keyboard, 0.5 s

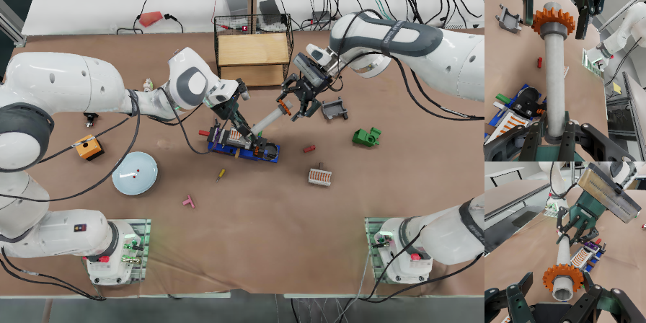R 126 784 454, -66 63 -41, -46 9 88, 83. L 13 839 392, 60 70 -39, 19 -59 -79, 28. Camera 1055, -2 94 33, 100 2 0

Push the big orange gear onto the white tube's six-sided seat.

R> d1 r1 w1 x1 L> x28
